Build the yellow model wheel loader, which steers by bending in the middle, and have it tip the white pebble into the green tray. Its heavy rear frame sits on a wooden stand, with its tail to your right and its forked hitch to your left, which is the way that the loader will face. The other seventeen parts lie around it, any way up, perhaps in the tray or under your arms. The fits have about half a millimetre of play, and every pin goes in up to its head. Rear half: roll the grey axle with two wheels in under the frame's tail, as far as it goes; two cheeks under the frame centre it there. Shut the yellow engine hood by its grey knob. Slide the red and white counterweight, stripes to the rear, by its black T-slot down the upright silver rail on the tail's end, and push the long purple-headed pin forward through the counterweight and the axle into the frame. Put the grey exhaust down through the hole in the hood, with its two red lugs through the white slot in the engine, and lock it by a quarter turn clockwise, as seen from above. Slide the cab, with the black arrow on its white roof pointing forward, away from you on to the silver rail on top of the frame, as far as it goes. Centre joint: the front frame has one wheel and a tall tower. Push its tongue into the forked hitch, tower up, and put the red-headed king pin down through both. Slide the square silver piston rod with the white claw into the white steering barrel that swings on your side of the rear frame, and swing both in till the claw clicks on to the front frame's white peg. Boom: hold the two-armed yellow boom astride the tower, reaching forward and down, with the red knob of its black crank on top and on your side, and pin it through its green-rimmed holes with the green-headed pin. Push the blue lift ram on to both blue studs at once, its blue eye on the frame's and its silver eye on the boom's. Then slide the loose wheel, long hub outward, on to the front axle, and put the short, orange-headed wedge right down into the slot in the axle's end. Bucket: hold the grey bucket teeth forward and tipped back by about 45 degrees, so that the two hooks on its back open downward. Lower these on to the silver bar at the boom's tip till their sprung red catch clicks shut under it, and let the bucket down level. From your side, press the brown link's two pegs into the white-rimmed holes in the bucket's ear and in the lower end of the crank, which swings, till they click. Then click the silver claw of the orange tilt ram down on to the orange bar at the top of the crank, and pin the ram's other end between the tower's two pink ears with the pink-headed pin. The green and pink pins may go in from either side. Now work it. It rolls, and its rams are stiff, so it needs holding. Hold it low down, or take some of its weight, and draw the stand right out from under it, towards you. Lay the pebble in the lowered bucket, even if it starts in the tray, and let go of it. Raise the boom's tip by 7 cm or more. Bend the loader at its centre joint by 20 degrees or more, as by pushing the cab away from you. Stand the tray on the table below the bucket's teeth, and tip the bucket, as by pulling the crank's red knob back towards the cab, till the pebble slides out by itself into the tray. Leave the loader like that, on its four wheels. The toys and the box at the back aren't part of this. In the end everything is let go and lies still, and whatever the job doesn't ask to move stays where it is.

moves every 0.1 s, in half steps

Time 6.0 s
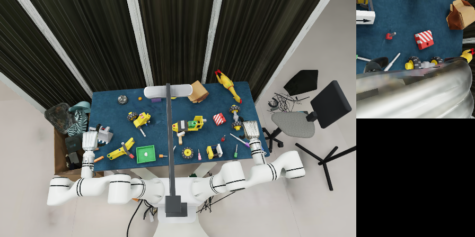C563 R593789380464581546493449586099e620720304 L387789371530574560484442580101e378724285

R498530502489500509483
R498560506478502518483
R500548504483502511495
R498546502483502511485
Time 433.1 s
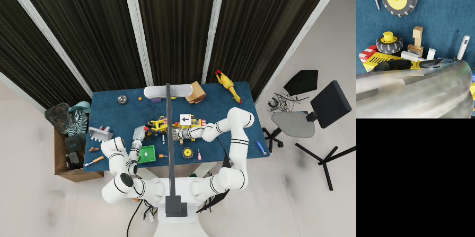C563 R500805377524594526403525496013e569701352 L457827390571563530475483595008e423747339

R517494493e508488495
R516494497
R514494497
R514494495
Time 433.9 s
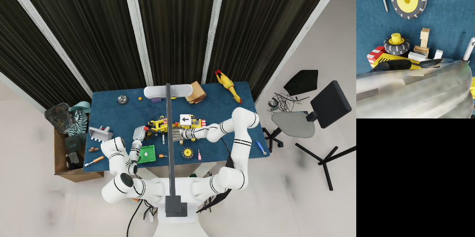C563 R504804375524593527403526496014e573698350 L457827390571563530475483595008e423747339

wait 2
R521482514504516502500
R540462527508532505500
R551456536507542507505
R551458536507540507505
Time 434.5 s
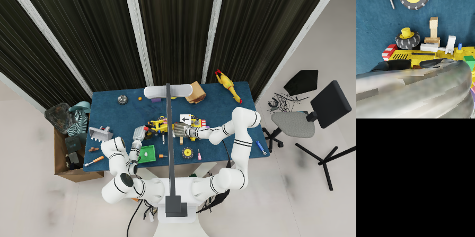C563 R512797380526593526404522517015e572692348 L457827390571563530475483595008e423747339

R555468535507540507505
R555474533509538507505
R560482529509538507505
R562484531509538507500
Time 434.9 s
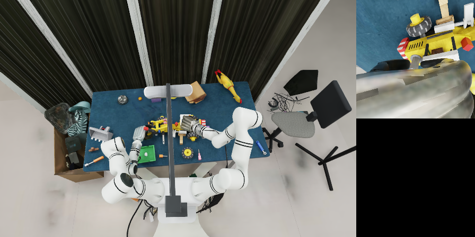C563 R523791386528593525411515544018e572689346 L457827390571563530475483595008e423747339

R566488528507540507505
R566492524507540507505
R569494520507538507505
R571496520510538505500
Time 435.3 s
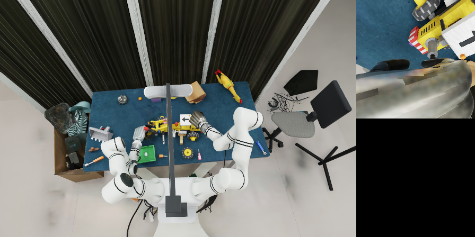C563 R536789391530593522426508567020e574692347 L457827390571563530475483595008e423747339

R567498518508536505505
R555498511506530504500
R544498508506522504500
R522500504504512502500
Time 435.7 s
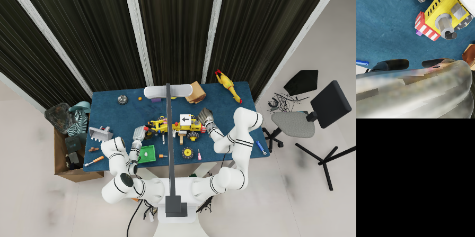C563 R546789393531593520440503580022e575696348 L457827390571563530475483595008e423747339

R520500504502510500500
R522500502502512502500
R524500502502512502500
R518502501502510502500
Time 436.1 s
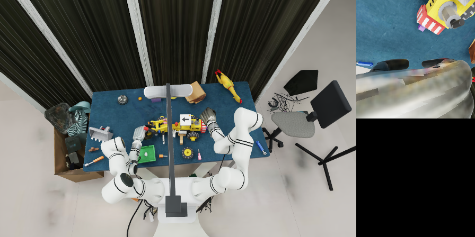C563 R550789394532593519446501584022e575697349 L457827390571563530475483595008e423747339

R514500503502508502500
R514500501502508500500
R516500503502508500500
R516502501502508500500
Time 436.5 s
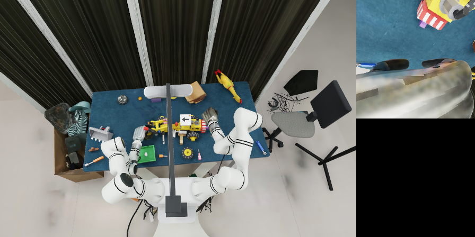C563 R553789394532593518451499587022e576698349 L457827390571563530475483595008e423747339

R510500501
hold
hold
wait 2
R530504504504516504505
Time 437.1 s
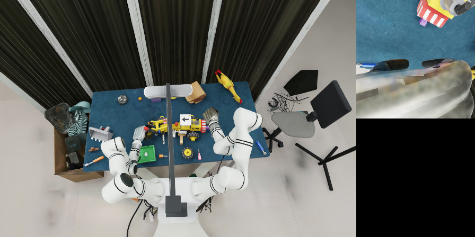C563 R555789394532593518454498589023e576699350 L457827390571563530475483595008e423747339

R560506507507530507505
R548504504506522502500
R544502502506522504505
R558504501507530507500
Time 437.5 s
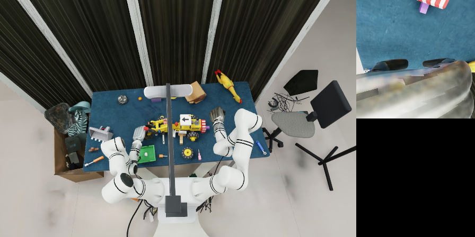C563 R565790395531594517472492596025e578704351 L457827390571563530475483595008e423747339

R548504500504522502500
R545506496504522502500
R559508495508532505500
R547508496504524502500
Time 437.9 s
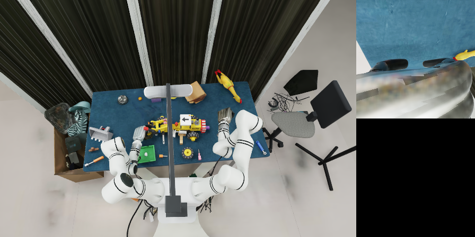C563 R576792394532594514491488599026e580709351 L457827390571563530475483595008e423747339

R543508496506522504505
R559510493507530507505
R547508490504522502500
R543508490506522502500
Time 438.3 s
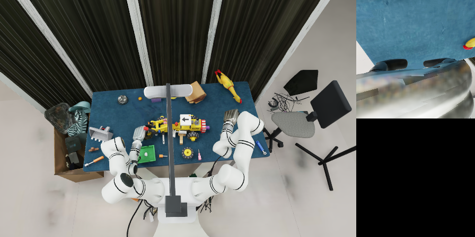C563 R585793393531594513508484598028e583713350 L457827390571563530475483595008e423747339

R555514489508530505500
R545512488504522502500
R541512487504522504500
R555518485508532505500
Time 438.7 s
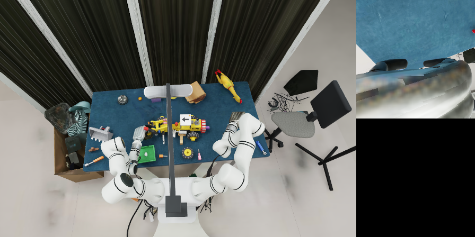C563 R594796391530595511527480594028e585717350 L457827390571563530475483595008e423747339

R543514486504524502500
R540516483504522504505
R554520480507530507505
R542516481504522502500
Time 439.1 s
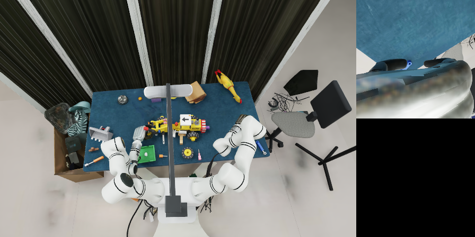C563 R604799387529595509544478587029e588722348 L457827390571563530475483595008e423747339

R538518483504522502500
R548526478508530505500
R538520479504522502500
R536522481504522504500
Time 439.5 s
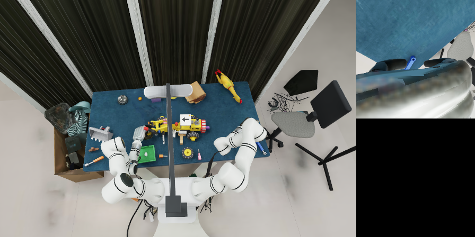C563 R612803384528596509559476577030e590726347 L457827390571563530475483595008e423747339

R546530476507530507500
R536526477504522504500
R530530478504522504500
R538540475506528504500
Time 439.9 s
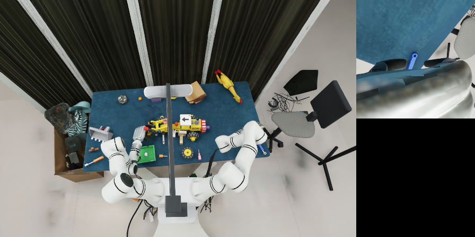C563 R620809380526596508573475564030e592731345 L457827390571563530475483595008e423747339

R532536475502522504500
R526540478504522504500
R530548478506524504500
R528550472503524506500
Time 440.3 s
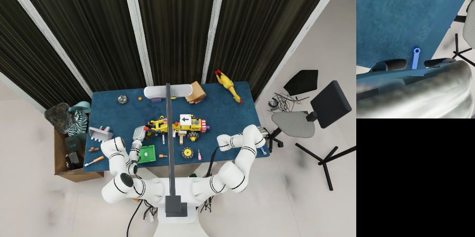C563 R626818375525597507583475550030e593738343 L457827390571563530475483595008e423747339

R521540484504516504500
R515536493502508502500
R510532495502506502500
R508524497
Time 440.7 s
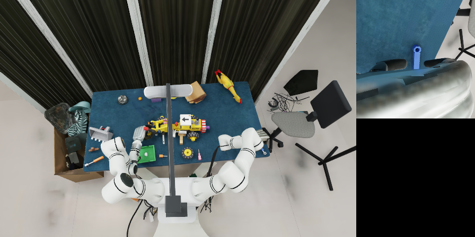C563 R629825373523597507587476543030e592743341 L457827390571563530475483595008e423747339

R508520497500502500500
R506516499500502500500
R506514499
R506514497500502500500
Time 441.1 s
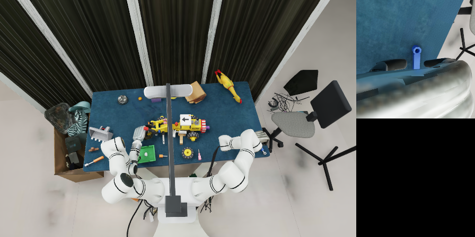C563 R631828373523597507588476541030e591746341 L457827390571563530475483595008e423747339

R506514497500504500500
R506514499
R502508498
hold
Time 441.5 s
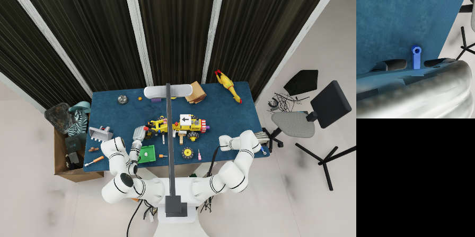C563 R631830372523597506589476540030e590747340 L457827390571563530475483595008e423747339

hold
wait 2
R504506502
R506512502
R506514500
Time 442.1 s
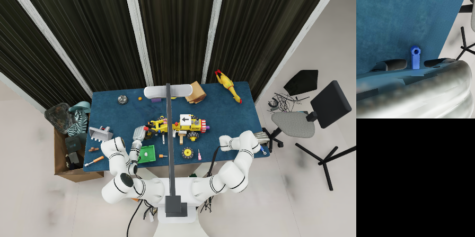C563 R632831373523597507589476540030e590748340 L457827390571563530475483595008e423747339

R506514500
R506514502
R504516502
R502514500
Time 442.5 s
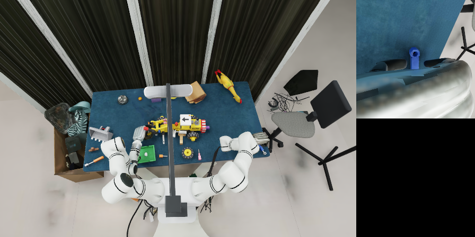C563 R633834373523597506589476540030e589751339 L457827390571563530475483595008e423747339

R502514500
R502512500
R502510500
R502510500
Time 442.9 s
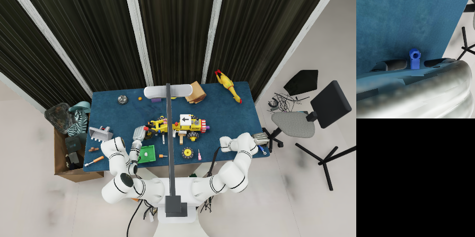C563 R634836373523597506589476540030e588752339 L457827390571563530475483595008e423747339

R500510500
R498510500
R500510500
R500510500
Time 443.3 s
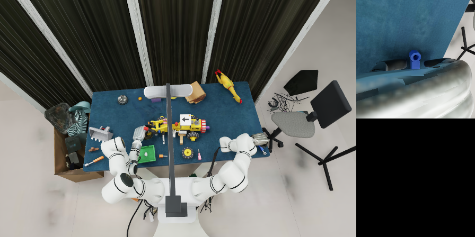C563 R634837373524597507588475540030e587754338 L457827390571563530475483595008e423747339

R500500500
R500500500500500500500
hold
hold
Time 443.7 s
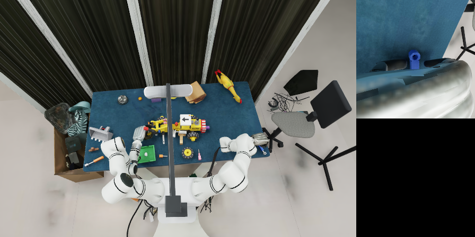C563 R634837373524597507588475539030e587754338 L457827390571563530475483595008e423747339

hold
R500500500500500500492
R500500500500500500492
R498504500500500502486
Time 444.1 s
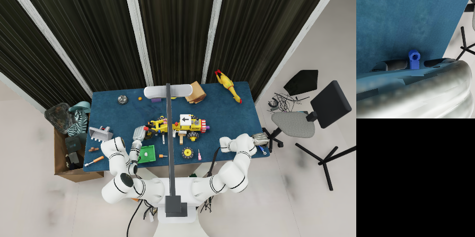C563 R634837373524597507588475540024e587754338 L457827390571563530475483595008e423747339

R496508500500498502488
R496508500498498502484
R498508500498500502487
R498506500500500502491
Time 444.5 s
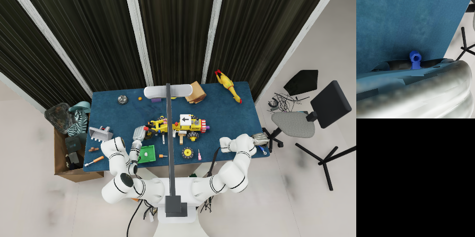C563 R634838373524597507588475540014e587754338 L457827390571563530475483595008e423747339

R496506498500500502491
R496506498500500502491
R496506498
R496506498
R496506498
R496506498
R496506498
R496506498
R496506498
R486464499500504506491
R476420498501506510491
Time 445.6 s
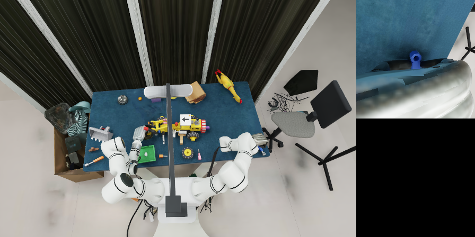C563 R631834372520598506590479539014e589749339 L457827390571563530475483595008e423747339

R473390506505512508491
R462396503505516512491
R452402504505518516491
R454400502507518517491
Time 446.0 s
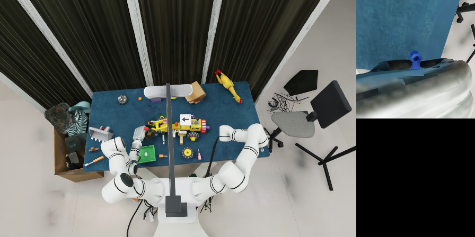C563 R623813373511599507595488528014e595731343 L457827390571563530475483595008e423747339

R446406501508520519491
R440410501506524523491
R432420502506524525491
R426428502508526525491
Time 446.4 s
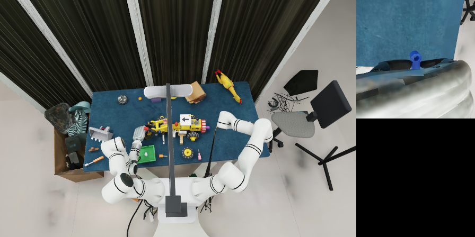C563 R610795373496599511599503511014e596717343 L457827390571563530475483595008e423747339

R422440497508526527491
R426444500508526527491e482438502
R432454498506524525491e480440502
R442466501506518521491
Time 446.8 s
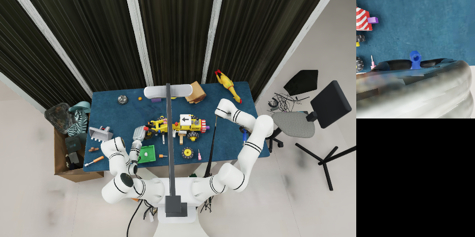C563 R595785373481596518598521494014e593707344 L457827390571563530475483595008e423747339

R454474500505514516491
R474482500501508508491
R478486500501508508491e486466499
R474488500503508508491e486460497
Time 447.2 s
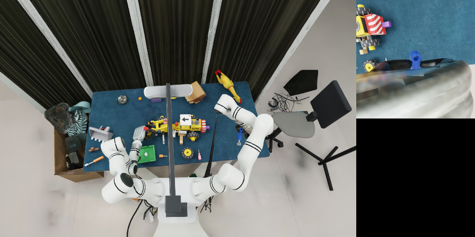C563 R589782373475594522595528487014e591703344 L457827390571563530475483595008e423747339

R476488502503508508491
R480492498501506508491
R486490501501506506491
R486490501502504504491e490476497
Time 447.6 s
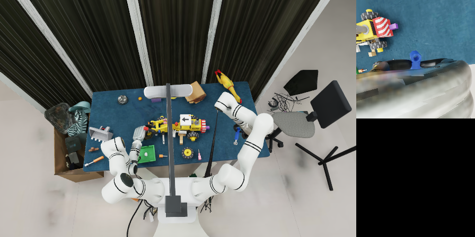C563 R585780373472593524593533483014e590700343 L457827390571563530475483595008e423747339

R486492501502504504491e488474495
R486494501502504504491
R488494501502504504491
R494494501
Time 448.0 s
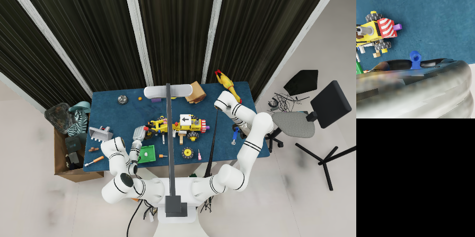C563 R583779373470592525592535481014e589697343 L457827390571563530475483595008e423747339

R498496502
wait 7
R473500490503508508491
R444502479507516517491
R444504475504514518491
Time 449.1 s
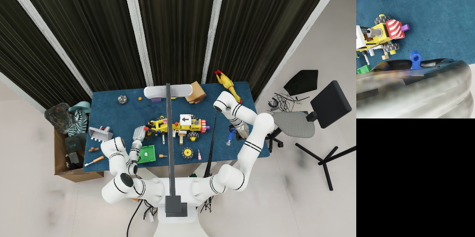C563 R576779370465588531587543476014e589696342 L457827390571563530475483595008e423747339

R444506477504514518491
R438508479504516518491e500488494
R443508481502512518491e499488494
R443512483504514518491
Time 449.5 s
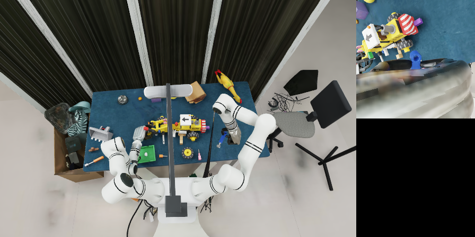C563 R564780366458582539578554468014e590695341 L457827390571563530475483595008e423747339

R437520483506518519491
R441520485504514518491
R441520487504512518491
R437524487506516519491
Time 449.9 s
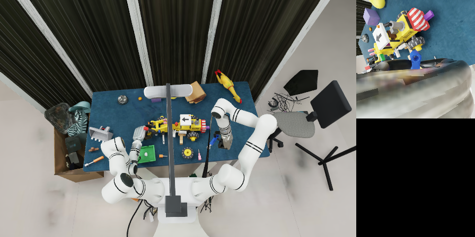C563 R552784364454575548566565462014e591696341 L457827390571563530475483595008e423747339

R439522487504514518491
R441522489504514520491
R434524493506516521491
R442520493504514518491
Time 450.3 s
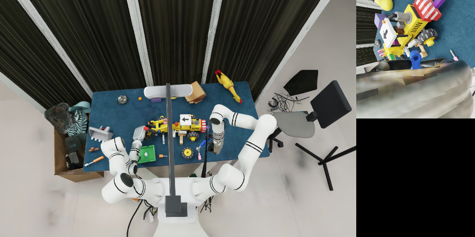C563 R540788362451566557552575458014e591699342 L457827390571563530475483595008e423747339

R442520497504514518491
R436524499506518521491
R444520495504512518491
R446520498504512518491e501534510
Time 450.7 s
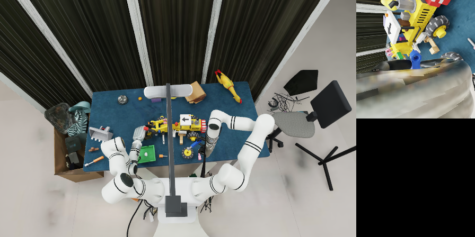C563 R529792361450557565537582456014e591703344 L457827390571563530475483595008e423747339

R438522503506518521491e499542514
R446516501506512519491
R448516504506514519491
R439522505506520521491
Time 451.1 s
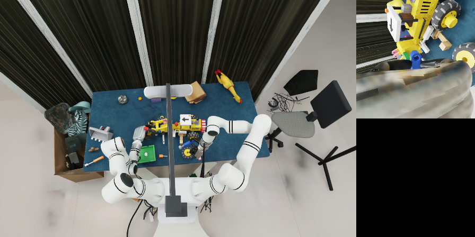C563 R517796362453547574519588456014e590710346 L457827390571563530475483595008e423747339

R452518500505510516491
R453518504506510519491
R443522511508520523491
R458514502505510516491
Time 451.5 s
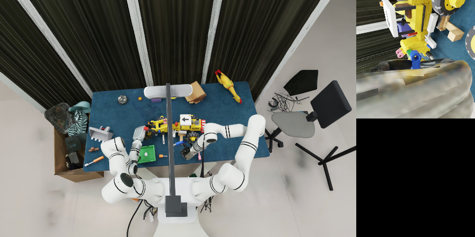C563 R507800364456538581502591459013e588719348 L457827390571563530475483595008e423747339

R459514505507510517491
R451524512508522523491
R437526509510520527491
R443528513510520527491
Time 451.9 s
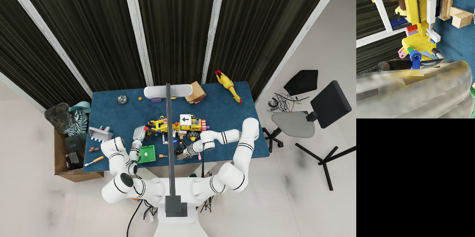C563 R498804366464527590481592465013e586732348 L457827390571563530475483595008e423747339

R449534514510520527491
R454542516510520527491
R460550517510520525491
R469552515508520523492
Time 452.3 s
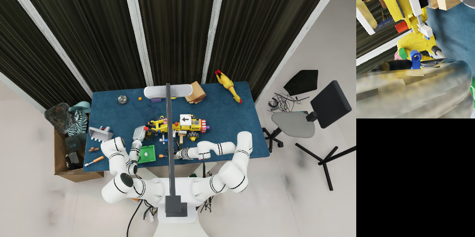C563 R489814370475514596460588476013e584754340 L457827390571563530475483595008e423747339

R477536508505514516492
R487524515501506508492
R492518523502502504492
R496518524
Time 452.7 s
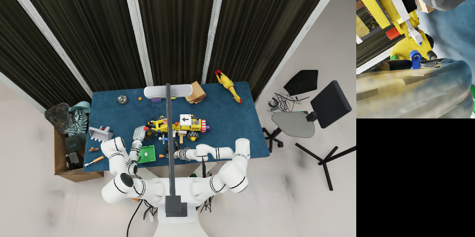C563 R488819374480511597454587480013e582762335 L457827390571563530475483595008e423747339

R493512515500502504492
R495510514
R495506512
R497506512502500502492
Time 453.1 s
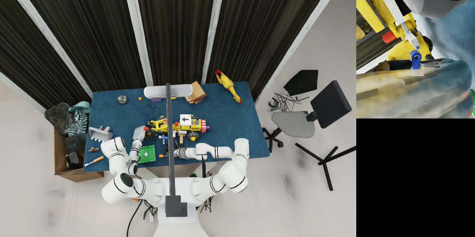C563 R487821377481511597453586481013e582762335 L457827390571563530475483595008e423747339

R495506510
R497508510
R495506508500500502492
R496504502
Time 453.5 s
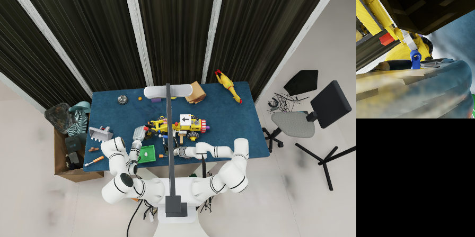C563 R487823380481511598452586481013e581762335 L457827390571563530475483595008e423747339

hold
hold
hold
R496502504
R493504507500498502492
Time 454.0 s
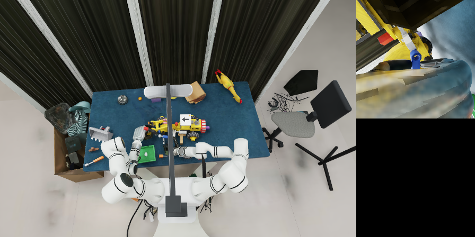C563 R486823380480510598451585481013e581762335 L457827390571563530475483595008e423747339

R493504507
R495502508
R495502510
R497500512
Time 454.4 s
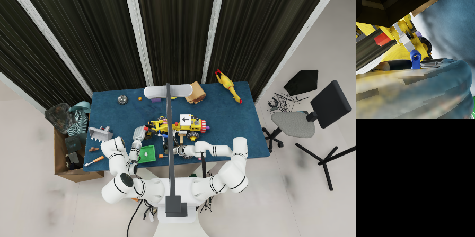C563 R485824382480510597451585481013e580761337 L457827390571563530475483595008e423747339

R499498514
R499498510
hold
hold
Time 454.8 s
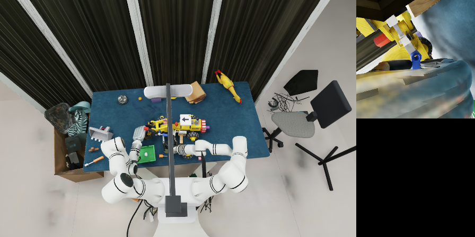C563 R485824383480510597451585481013e579761338 L457827390571563530475483595008e423747339

hold
R500498504
R500498506
R500500506
R498500506
